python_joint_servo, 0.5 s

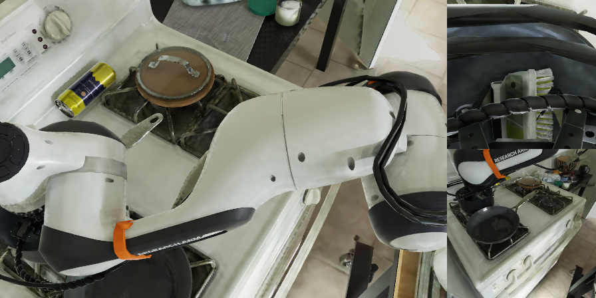R joints 26 51 -8 -56 -11 118 25, 792 246 75, 28 -18 -94, -3 -98 17, 70. Camera 380 452 785, 20 -51 -84, -93 -36 0
arm.servo_j([0.448, 0.897, -0.137, -0.979, -0.196, 2.066, 0.441])
arm.gripper.move(0.070)

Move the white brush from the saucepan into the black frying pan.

arm.servo_j([0.447, 0.880, -0.130, -1.014, -0.194, 2.087, 0.445])
arm.gripper.move(0.024)
